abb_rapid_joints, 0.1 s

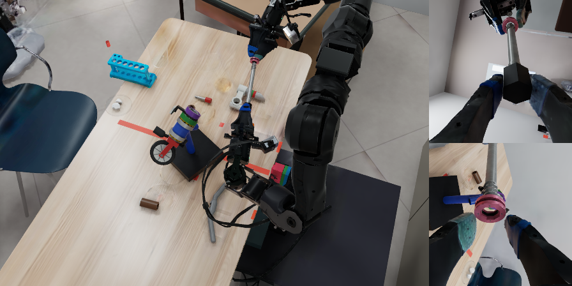R joints 26 86 -47 95 -24 -2 68, 225 -154 302, 8 92 -37, 28 34 90, 25. L joints 9 -25 22 90 54 27 -63, 193 -9 261, 20 -94 28, 4 -28 -96, 21. Camera -20 739 1240, 21 -52 -83, -93 -38 0
T_ROB_R: MoveAbsJ [25.7,85.7,-47.0,95.0,-23.8,-1.9,67.8], vmax, fine, tool0;
T_ROB_R: g_MoveTo 24.8;
T_ROB_L: MoveAbsJ [9.1,-25.5,22.3,90.5,54.0,26.9,-63.0], vmax, fine, tool0;
T_ROB_L: g_MoveTo 20.7;

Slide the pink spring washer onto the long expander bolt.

T_ROB_R: MoveAbsJ [25.4,85.4,-47.3,96.0,-24.0,-1.6,66.9], vmax, fine, tool0;
T_ROB_R: g_MoveTo 0.0;
T_ROB_L: g_MoveTo 0.0;
